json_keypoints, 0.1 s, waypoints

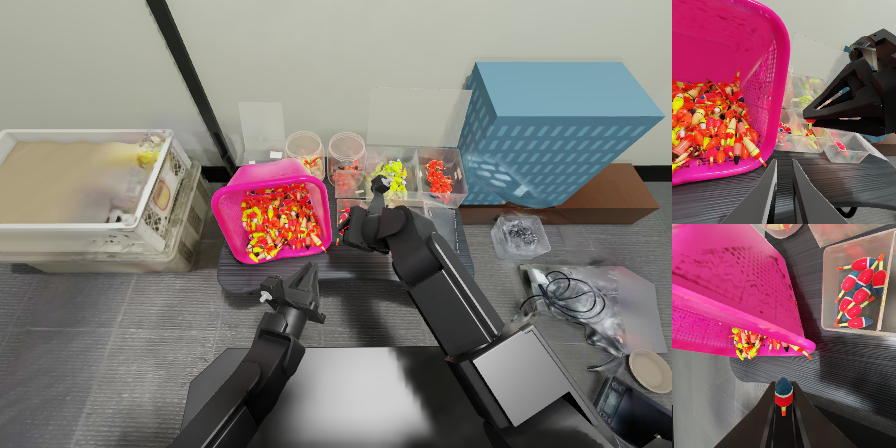R 502 7 122, 34 60 -72, 2 -77 -64, 12. L 431 66 110, 94 -32 -9, -28 -91 32, 12. Base. Camera 216 23 656, 50 -1 -87, -1 -100 0
{"right": {"points": [461.2, -65.6, 208.2, 502.1, 18.9, 131.9, 502.6, -5.8, 111.5]}, "left": {"points": [318.2, 105.1, 120.0, 426.8, 51.7, 114.6, 435.8, 80.5, 104.5]}, "base": [0.0, 0.0, 0.000]}

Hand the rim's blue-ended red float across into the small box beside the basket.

{"right": {"points": [472.1, -69.5, 206.3, 525.3, -3.1, 120.7, 525.4, -26.0, 107.1]}, "left": {"points": [305.9, 132.6, 136.5, 418.2, 90.7, 118.6, 424.0, 122.4, 111.6]}}
